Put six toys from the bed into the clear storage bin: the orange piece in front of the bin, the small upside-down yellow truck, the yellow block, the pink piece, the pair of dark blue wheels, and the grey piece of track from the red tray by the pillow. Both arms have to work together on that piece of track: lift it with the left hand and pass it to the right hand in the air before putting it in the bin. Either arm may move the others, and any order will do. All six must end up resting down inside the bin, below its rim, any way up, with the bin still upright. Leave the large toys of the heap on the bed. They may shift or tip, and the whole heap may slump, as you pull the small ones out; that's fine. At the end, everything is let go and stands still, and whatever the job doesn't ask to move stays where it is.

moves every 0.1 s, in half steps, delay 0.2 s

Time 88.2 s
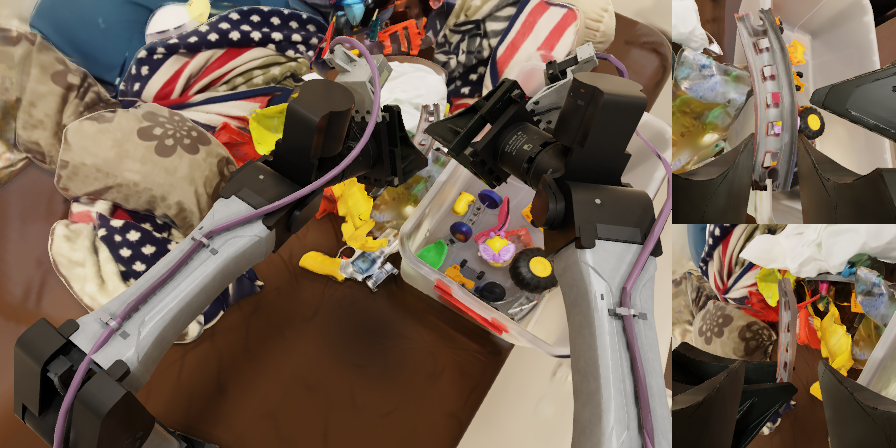C567 R537623333460546579565575489055 L529632331577536553563441449029

R500510502 L498492500
R500506502 L498492500
L498492500
L498492500
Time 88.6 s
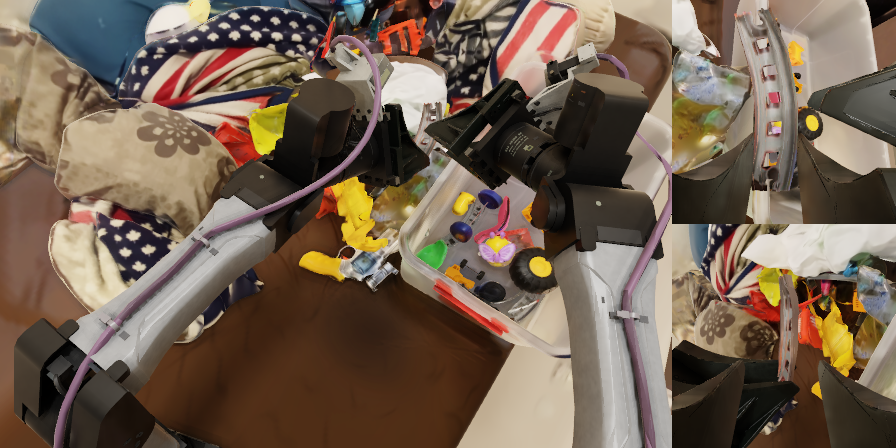C567 R536623333460546579565575489055 L529632331577535553563441449029

L498492500
L498494500
L498494500
L498494500
L498494500
L498494500
L498496500
L500496498
L498496498
L498496500
L500496498
hold
R493514519500498500485 L500496498
R488522531500496500485
R487528537500496500491
R489526539
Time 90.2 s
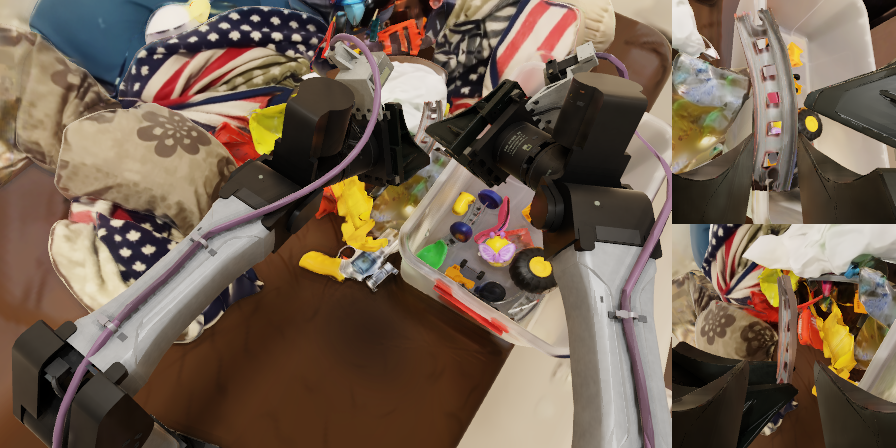C567 R536623333460546579565575490045 L529631331577535554562441448029

R491512535
R490502531
R492498527
R496500524
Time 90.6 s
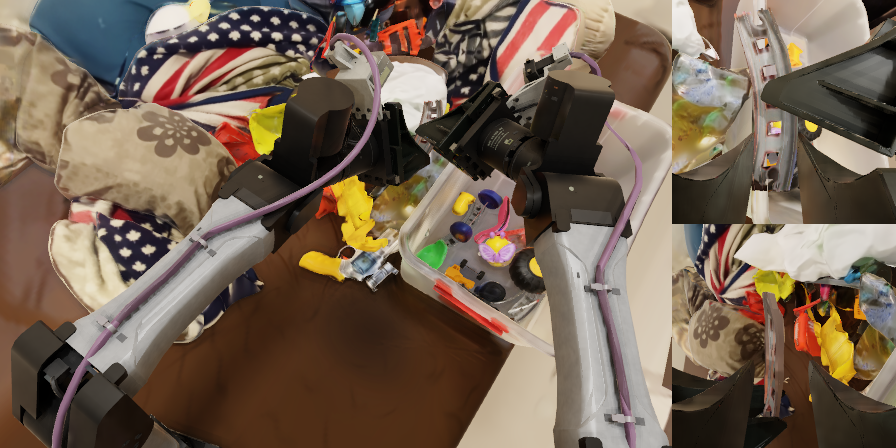C567 R533628338458547578565575490041 L529631331577534554562441448029

R498504524
R496504524
R496504524
R498502520
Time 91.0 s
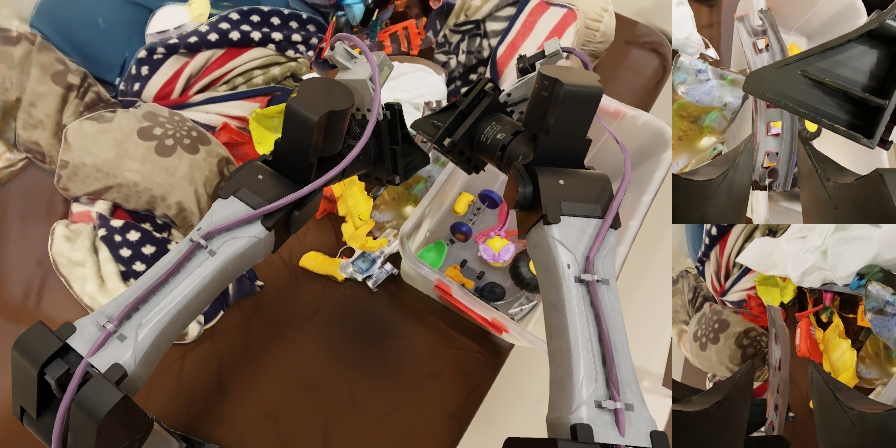C567 R532629340458546578565575491041 L529631331577534554562441448029

R501498514
R503496512
R503494512
R503494512
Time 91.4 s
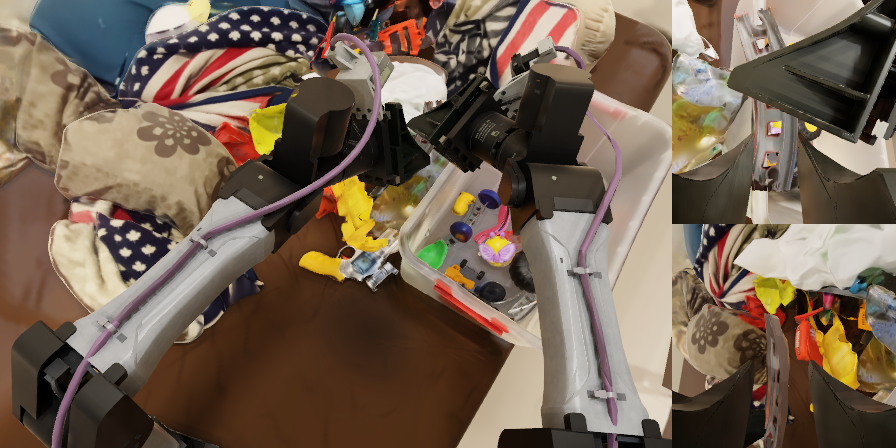C567 R531630342458546578565575491041 L529631331577534554562441448029

R503496510
R502500506500502500466
R502502504500502500466
R500500504500500500483
R502502504500500498493
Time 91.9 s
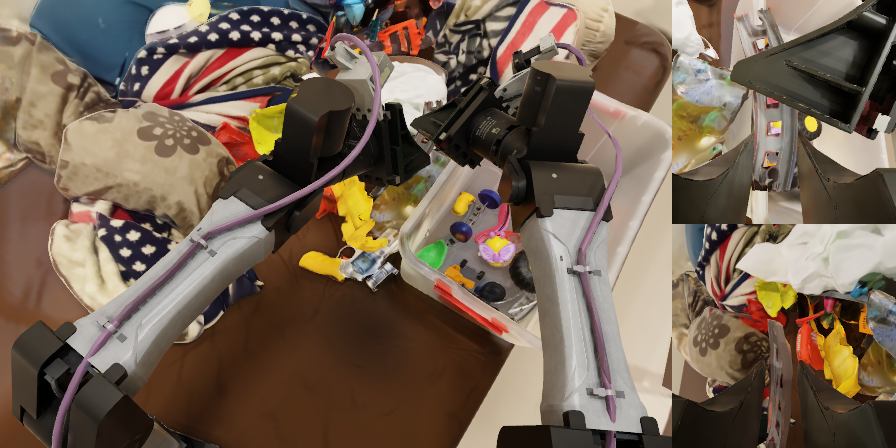C567 R531629343458546579565575491019 L529631331577534554562441448029

R502502502500500498493
R504504500500502498493
R504504500
R504504500
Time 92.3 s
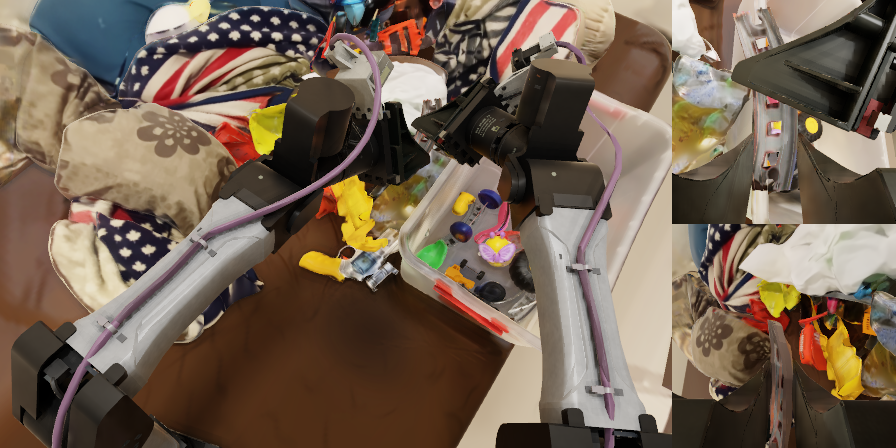C567 R531629343458545578564576491014 L529630331577534554563442448029

R504504500500502498486
R504504500
R504504500
R504504500
R504504500
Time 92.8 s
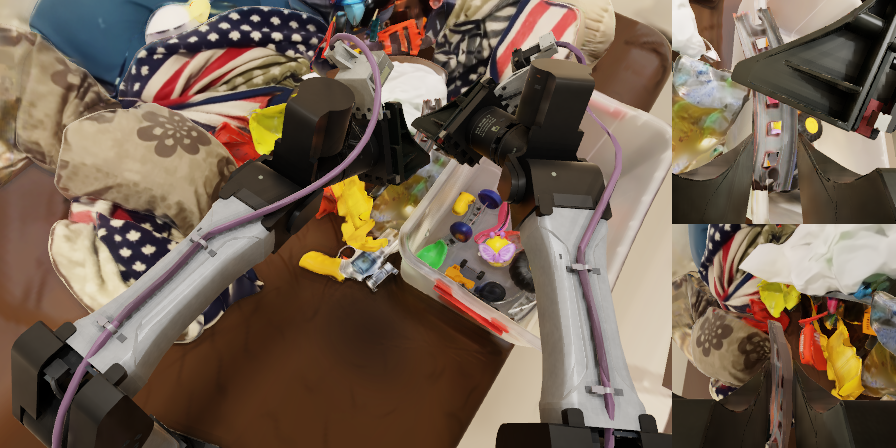C567 R531629343458545578564576491014 L529630331577534554563442448029

R504504500
R504504500
R504504500
R504504500
R504502500
R504502500
R504502500
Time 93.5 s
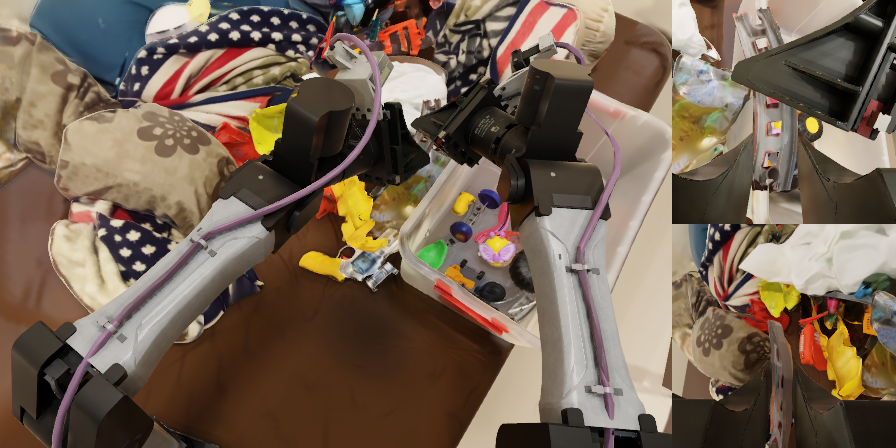C567 R531629343457545578564576491014 L529631331576535554563442449029

R504502500
R504502500
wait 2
R504502502
hold
L500500500500502500524
L500500500500502500524
L500500500500500500520
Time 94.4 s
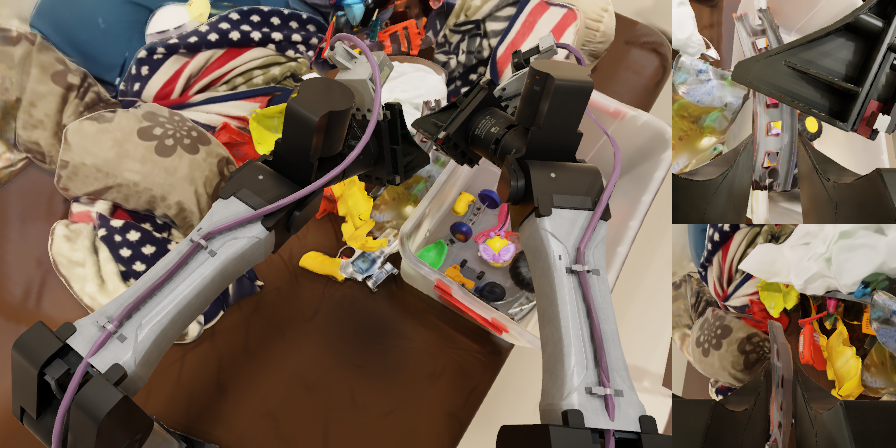C567 R531629343458545579565576491014 L529631331577535554563442448030

R490492495498494506490 L496502506
R483490493499490510490 L495502508
R483490493499490510490 L495502508
R484488495501492510490 L495502508
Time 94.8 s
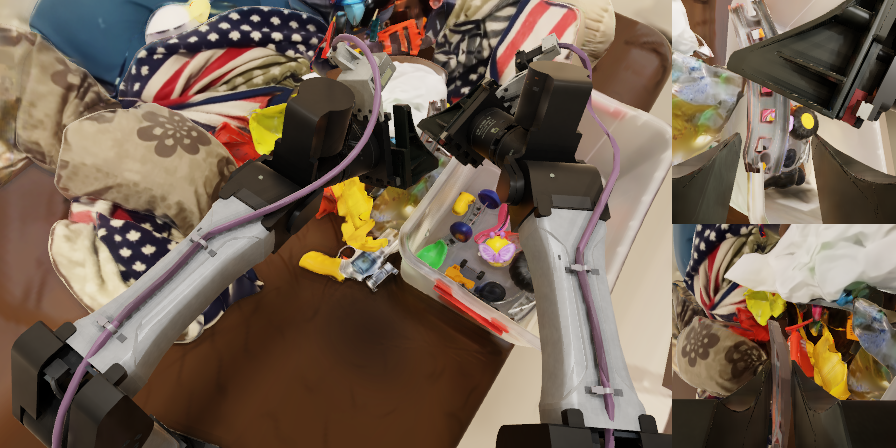C567 R533631344464547580568572488013 L530630330578534552561441447052

R486490497501494508490 L492502503
R490490499500496506490 L490502497
R506486522 L487504491
R521480542 L485504483
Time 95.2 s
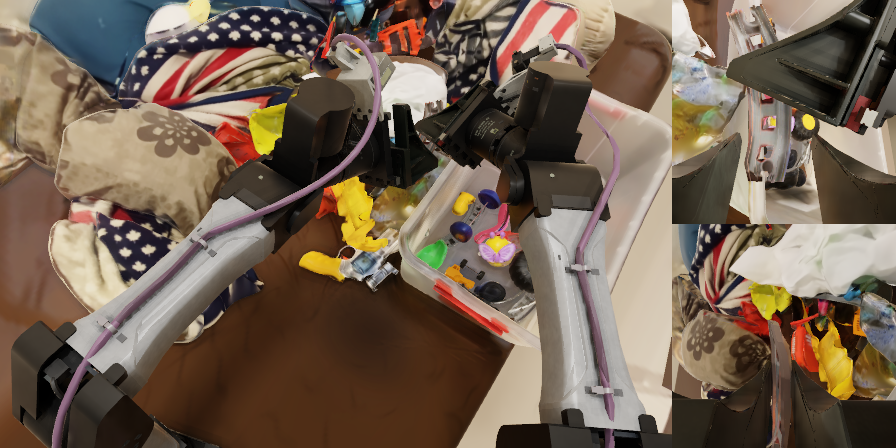C567 R532631343460547579567574490013 L530630330578534553561441448052

R548490544502504496490 L482506481
R575504534501510488490 L482508481
R591512515500516480490 L484510481
R597516505500516474490 L484512481
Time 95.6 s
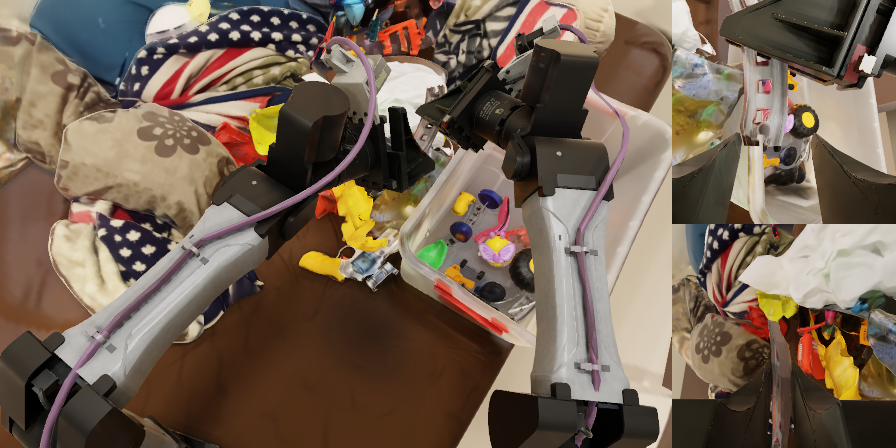C567 R534628348459547578565575489013 L528629328578534553562441448052

R596524495496518470490 L487512483
R600528492493520466490 L487510483
R600540492491522463490 L486512481
R600542492489522459490 L488512481
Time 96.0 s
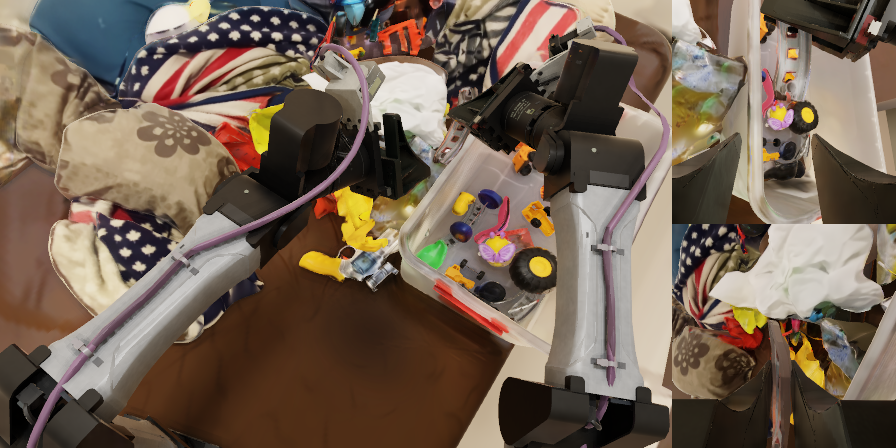C567 R546631348467552579570569483013 L526629326578534553562441448052

R600550490485524457490 L488510481
R600554490484526455490 L490510481
R600562494482530455490 L490512481
R598572492478534454490 L490512481
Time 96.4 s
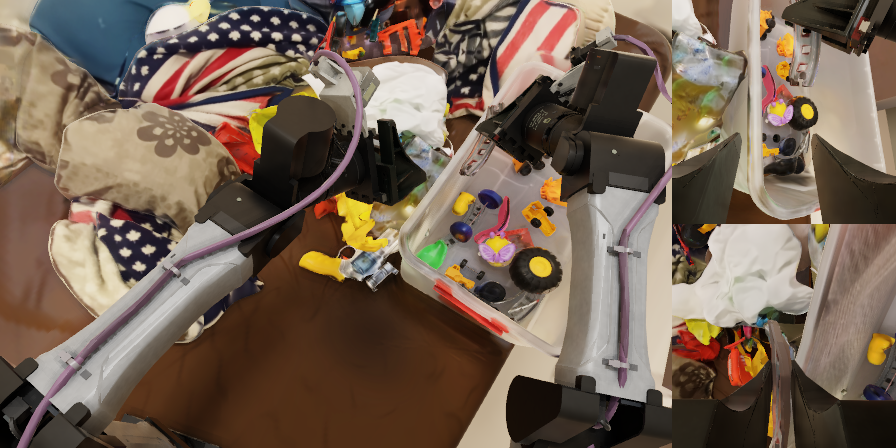C567 R558637346483562577578556472013 L525629324577534554562441448052

R594588491474538454490 L492512481
R590598491474540456490 L492512481
R580600492477540458490 L494514480
R574596492479538458490 L494514480
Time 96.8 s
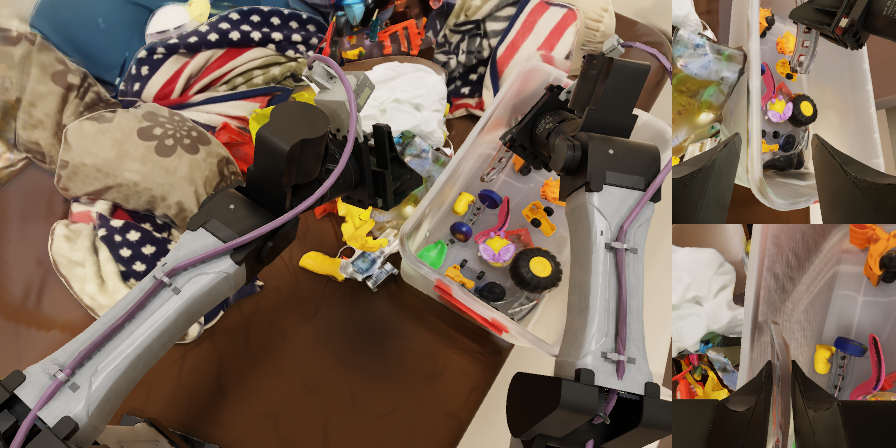C567 R570645347507568573582539457013 L523629322577533554562441448052

R560590491479536460490 L494514480
R547586490479532464490 L495514482
R539582491481530467490 L495514482
R537578489484528469490 L495514482
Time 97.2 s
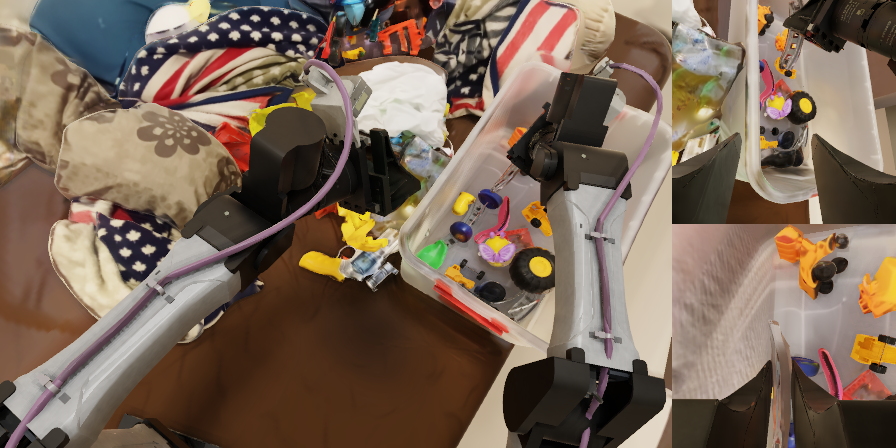C567 R579657347530570565578521441013 L522628320577533554562442447052

R533574487486526473490 L494516480
R529570488488524477490 L494514480
R523564488488520481490 L495516482
R517562487491518483490 L495516484
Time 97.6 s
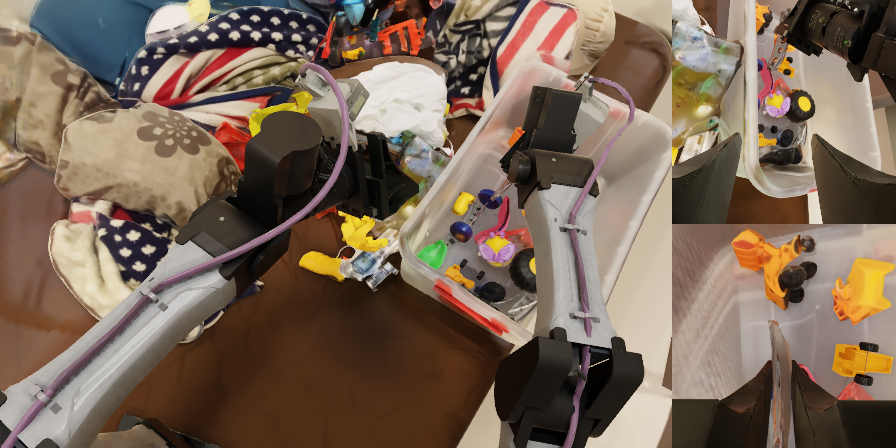C567 R584667348545568558573509432013 L522628319578533554562442447052

R511558487491514487490 L495518484
R505556486491510491490 L495520482
R503552486493508492490 L495520482
R503546486493506492490 L495520482
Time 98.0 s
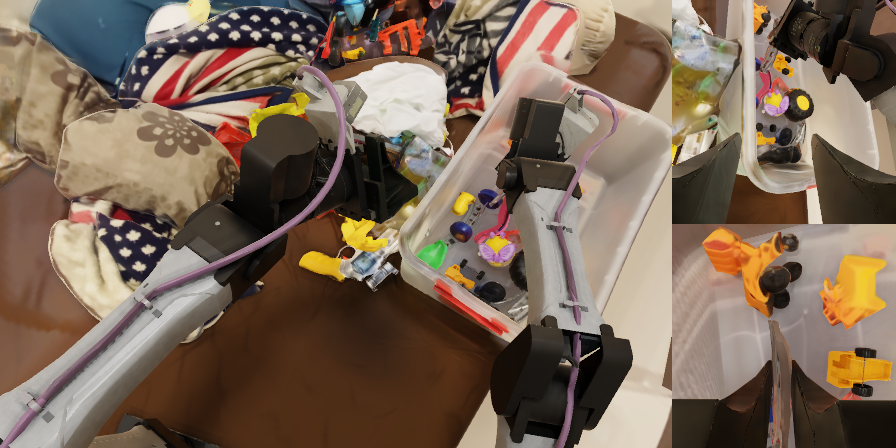C567 R586674348551567554570504428013 L521627317578532554561442447052

R501538486493506492490 L497520486
R501530488493506492490 L497522486
R501532488494506494490 L497524484494500502500
R501532488494506494490 L497522484494500502500
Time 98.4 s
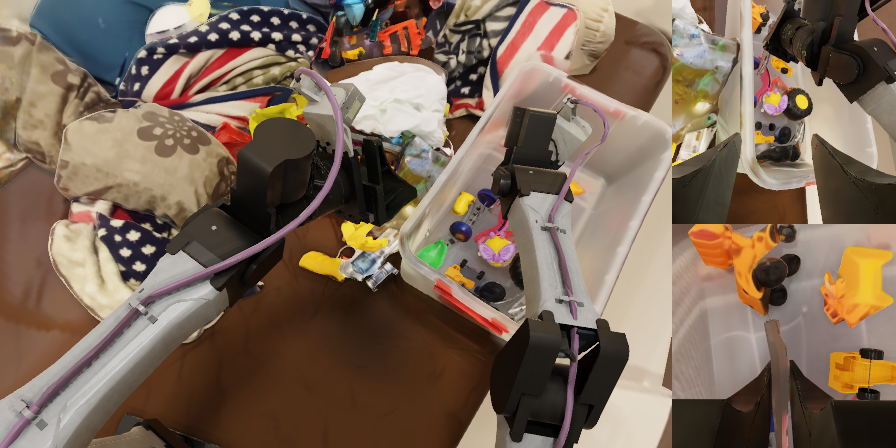C567 R586678347552567553569504428010 L521626316578532554561442446052

R499532488494504494490 L497520484494500502500
R499530488494504494490 L497518486
R499528486494504494490 L495520484494500502500
R501526488494504494490 L495522484494500502500
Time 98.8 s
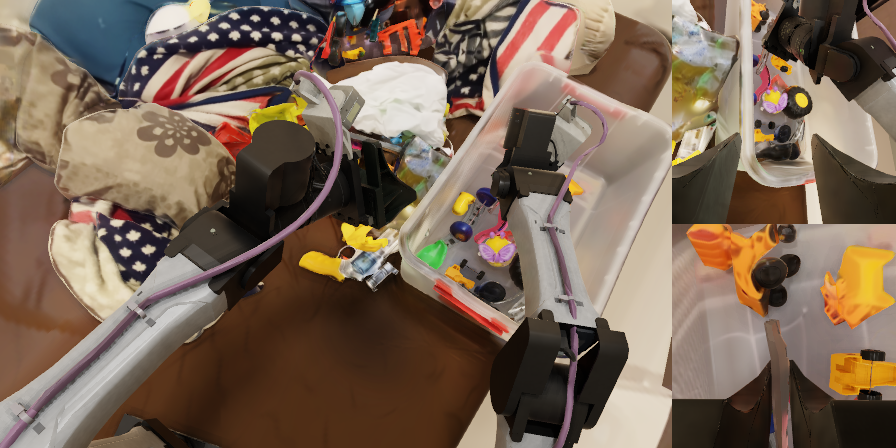C567 R586679348552567553569504428010 L520626316578532554561442446052

R499524488494504494528 L495522482494500502500
R499514492496504494528 L497522482494500504500
R500510494498504496521 L497520486494500502500
R502508496 L497522488494500502500
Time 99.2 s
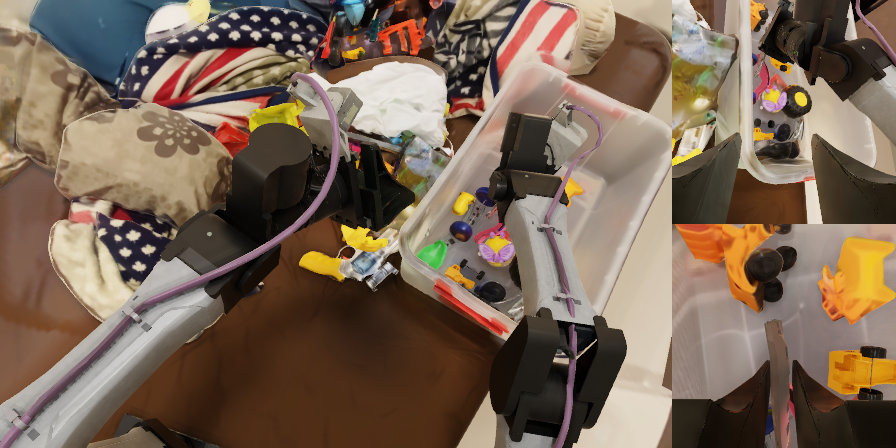C567 R586681347553567552569502427026 L520626315578532554561442446052

R504504496 L497522490494500502500
L497522490494500502500
L497522490494500502500
L499516492
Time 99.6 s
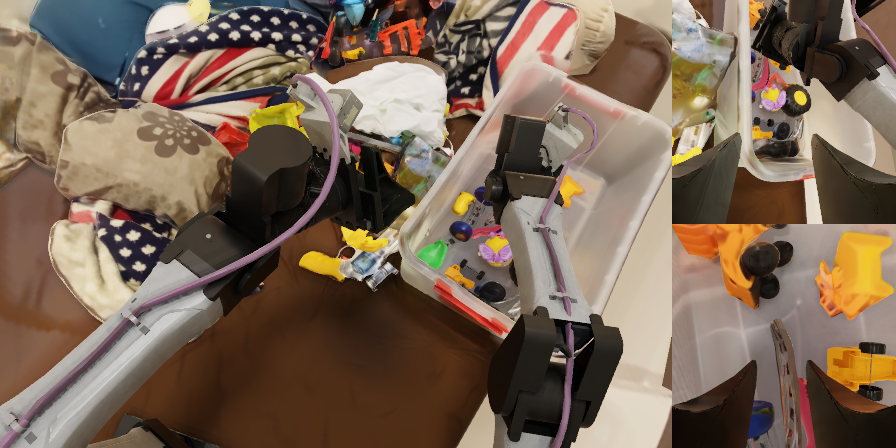C567 R586682346555567550568500426037 L520626314578532554561442446052

L500510496
L500504498
L500504498
hold
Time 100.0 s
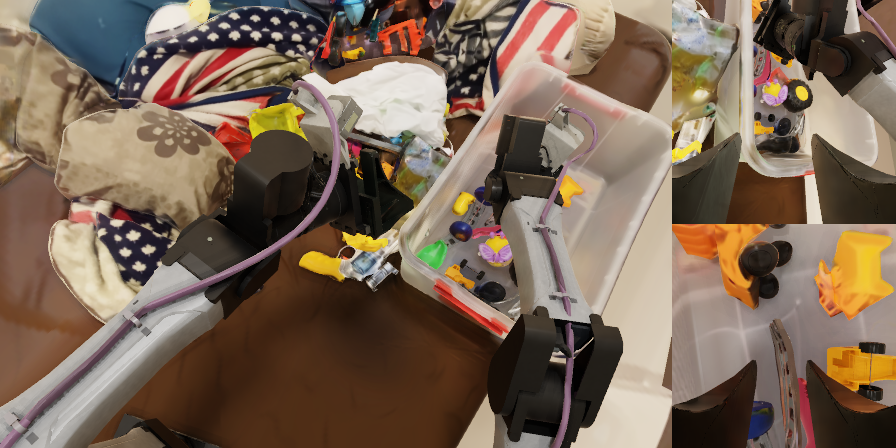C567 R586682346555567550567500426037 L520628313578533553561441447052

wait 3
R500472502
R498446502
R506402494502494498500
R515362493510490497500
R532344479512480497500
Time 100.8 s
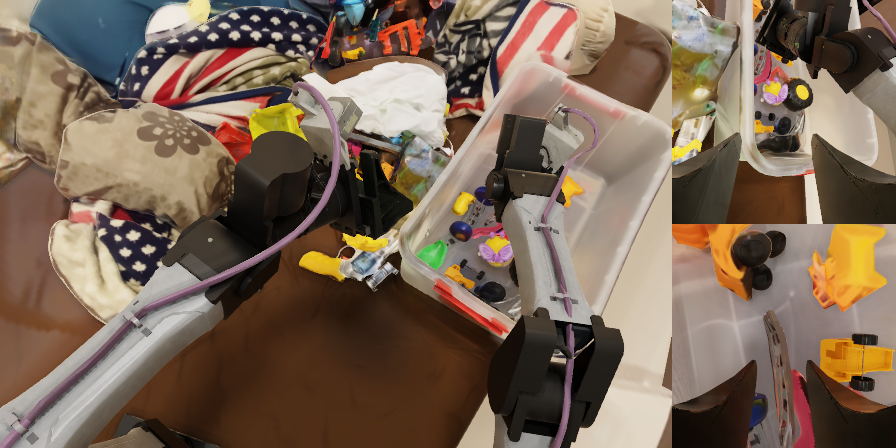C567 R586681344555569548567498426037 L520629313578534553562441448052

R529348492518480497500
R547334484520476494500
R546360478516472495500
R546378474510468495500
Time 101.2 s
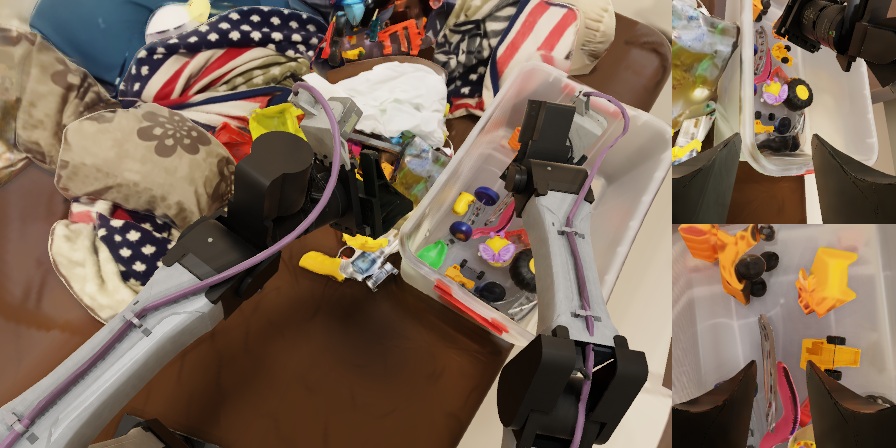C567 R589668342552568552572499430037 L520629313578534553562441447052

R546386472510466495500
R542388473510466495500
R538384471510464495500
R536376473512464495500
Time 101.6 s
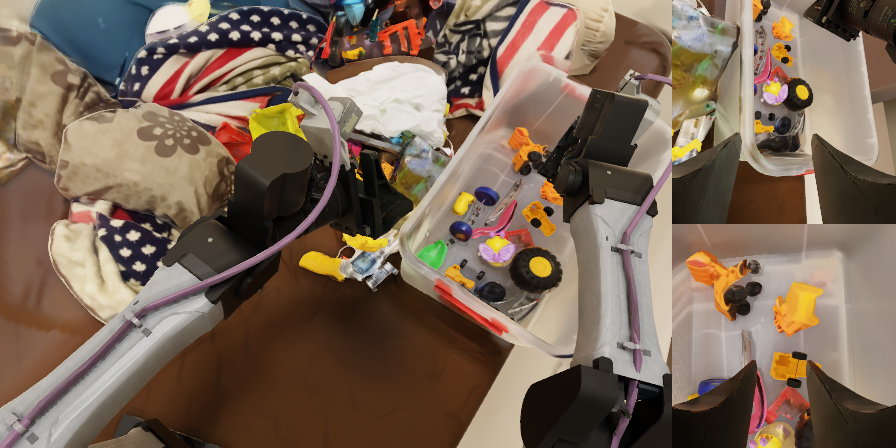C567 R598656338546566559579500438037 L520629313578534553562441447052

R538364477515462493500
R538356477519462492500
R531366482519466492500
R523384484517470493500
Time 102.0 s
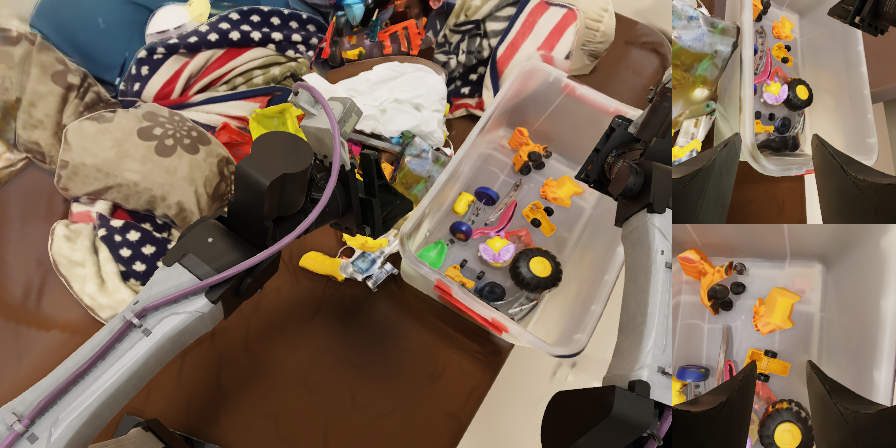C567 R606648333538567564586500448037 L520629313578534553562441448052

R508416493513476493500
R498450498510482495500
R494474498504486498500
R496478498504490498500
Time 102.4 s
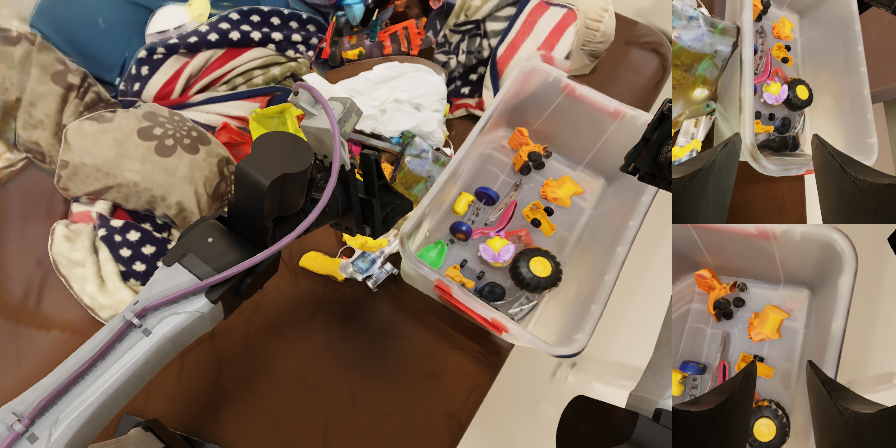C567 R610634331533562571590502457037 L520629313578534553562441448052

R498478498504492498500
R500476498504492498500
R502478496504494498500
R502480498
